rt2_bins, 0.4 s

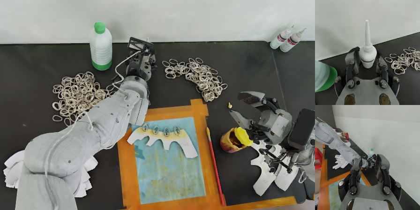R 345 -69 355, 50 86 12, 84 -51 17, 39. L 636 89 57, 93 -25 -28, -26 -97 0, 42. Camera 149 193 885, 33 -16 -93, -4 -99 15

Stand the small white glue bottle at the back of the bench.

0 128 128 128 128 128 128 171 129 128 123 128 128 128 208
